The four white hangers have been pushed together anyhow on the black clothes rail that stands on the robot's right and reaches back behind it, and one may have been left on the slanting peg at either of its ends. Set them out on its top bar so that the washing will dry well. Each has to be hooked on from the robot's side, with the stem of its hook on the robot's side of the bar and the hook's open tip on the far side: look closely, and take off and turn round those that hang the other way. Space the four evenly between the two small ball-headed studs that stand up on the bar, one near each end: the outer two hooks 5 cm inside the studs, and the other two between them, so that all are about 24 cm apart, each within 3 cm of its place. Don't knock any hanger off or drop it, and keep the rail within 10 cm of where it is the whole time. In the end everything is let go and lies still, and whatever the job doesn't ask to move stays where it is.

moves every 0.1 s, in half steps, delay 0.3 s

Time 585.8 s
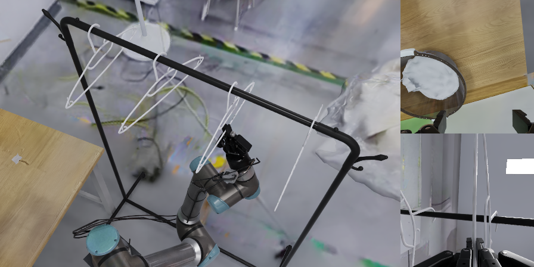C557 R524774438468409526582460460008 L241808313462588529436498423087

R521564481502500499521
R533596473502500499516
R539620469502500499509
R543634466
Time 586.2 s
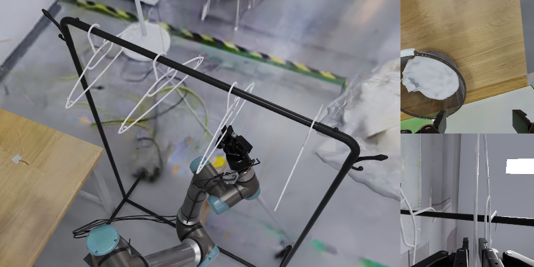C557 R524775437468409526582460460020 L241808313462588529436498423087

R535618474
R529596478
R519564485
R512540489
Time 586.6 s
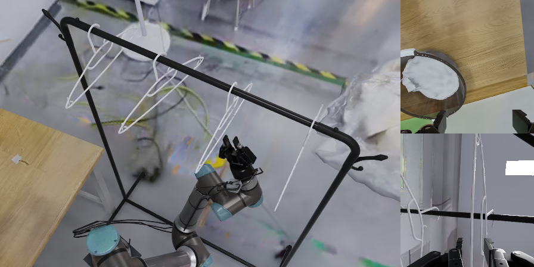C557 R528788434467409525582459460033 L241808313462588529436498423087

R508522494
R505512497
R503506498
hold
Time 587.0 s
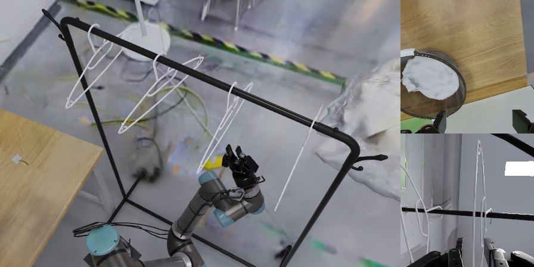C557 R531797432467409525582459460033 L241808313462588529436498423087

hold
hold
hold
hold
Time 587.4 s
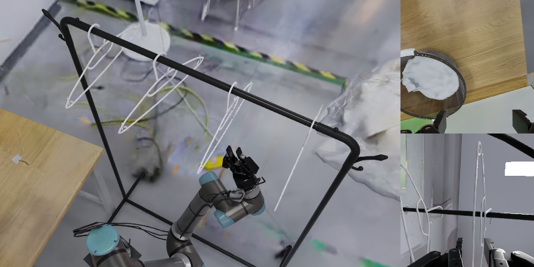C557 R531798432467409525582459460033 L241808313462588529436498423087

hold
hold
hold
hold
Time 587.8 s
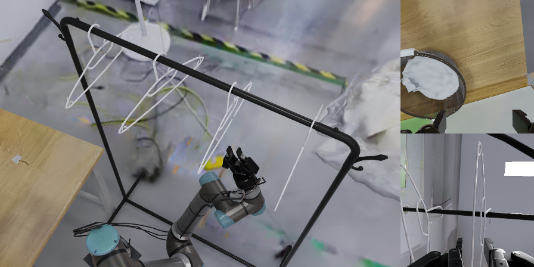C557 R531798432467409525582459460033 L241808313462588529436498423087

hold
hold
hold
hold
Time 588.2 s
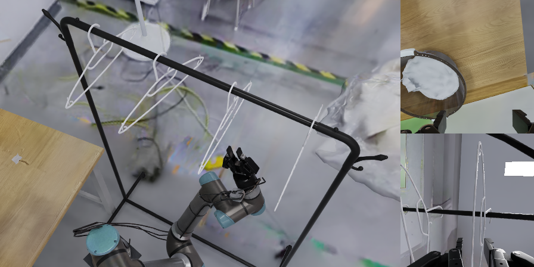C557 R531798432467409525582459460033 L241808313462588529436498423087

hold
hold
hold
hold
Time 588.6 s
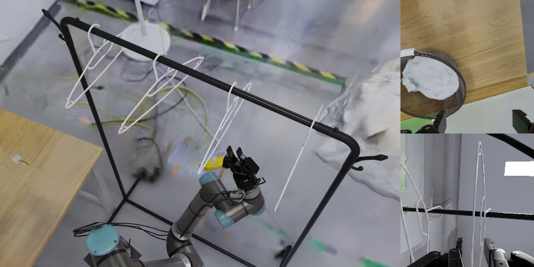C557 R531798432467409525582460460033 L241808313462588529436498423087

done
